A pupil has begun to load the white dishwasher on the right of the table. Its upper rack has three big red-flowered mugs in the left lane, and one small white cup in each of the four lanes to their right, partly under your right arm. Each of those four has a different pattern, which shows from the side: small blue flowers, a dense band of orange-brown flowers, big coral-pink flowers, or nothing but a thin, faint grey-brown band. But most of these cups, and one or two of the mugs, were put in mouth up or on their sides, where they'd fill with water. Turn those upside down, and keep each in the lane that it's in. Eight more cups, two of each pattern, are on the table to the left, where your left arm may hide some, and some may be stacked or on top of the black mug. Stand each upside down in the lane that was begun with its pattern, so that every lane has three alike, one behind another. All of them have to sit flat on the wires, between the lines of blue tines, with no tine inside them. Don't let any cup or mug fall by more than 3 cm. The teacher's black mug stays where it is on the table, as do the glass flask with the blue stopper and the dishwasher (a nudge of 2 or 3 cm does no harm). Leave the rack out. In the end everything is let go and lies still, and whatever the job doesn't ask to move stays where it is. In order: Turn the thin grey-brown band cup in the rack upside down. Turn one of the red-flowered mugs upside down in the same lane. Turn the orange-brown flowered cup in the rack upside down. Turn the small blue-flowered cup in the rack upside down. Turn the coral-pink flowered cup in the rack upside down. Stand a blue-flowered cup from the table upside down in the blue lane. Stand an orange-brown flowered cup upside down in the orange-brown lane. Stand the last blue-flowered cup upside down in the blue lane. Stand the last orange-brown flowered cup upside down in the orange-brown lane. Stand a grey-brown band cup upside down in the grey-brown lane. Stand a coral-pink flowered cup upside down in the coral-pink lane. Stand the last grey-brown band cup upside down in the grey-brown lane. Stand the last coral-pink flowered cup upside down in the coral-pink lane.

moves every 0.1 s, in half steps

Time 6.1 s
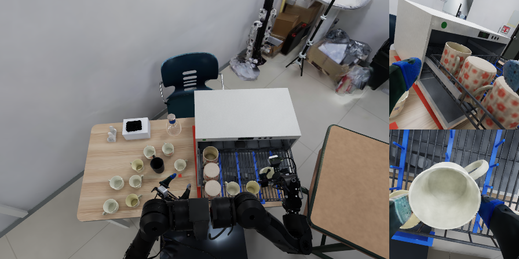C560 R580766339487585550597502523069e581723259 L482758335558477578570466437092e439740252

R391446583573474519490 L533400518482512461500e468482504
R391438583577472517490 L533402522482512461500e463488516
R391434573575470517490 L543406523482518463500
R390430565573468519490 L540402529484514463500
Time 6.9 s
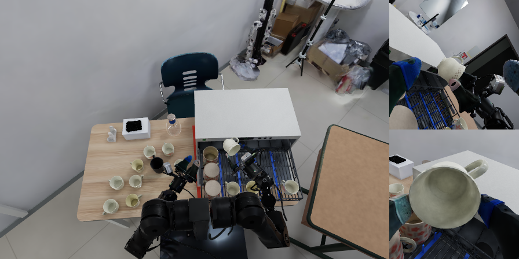C560 R536740363440500580578479559069e571740267 L497727348555470578531421447092e439746262

R401430518565458522490 L537452546490506475500
R403428514564458526490 L530466538493506484500
R411432508556462528490e494518600 L517486521497504492500
R417436507551464525490e492508602 L507496508498502498500
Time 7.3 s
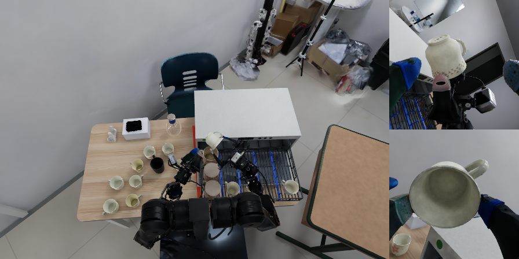C560 R516727365424459551564464568069e567746284 L501722354555469578522416450092e445751269

R438446498543470519490 L504502502
R454448493535476520490 Le516504493
R476468494519488513490 Le516504493
R494486500506496506490
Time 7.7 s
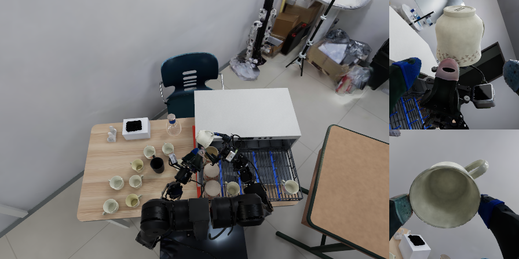C560 R508720364423445531558457569069e564747295 L502722354555469578522416451092e447751269

R504496500
R502494500
R502494500
R502492500
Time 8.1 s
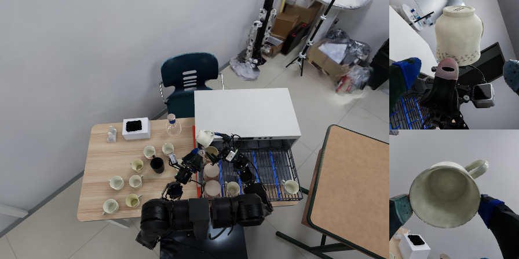C560 R508720364423445531558457569069e564747295 L502722354555469578522416451092e447751269

R502494498
R500496498
hold
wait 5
L509490509498498500500
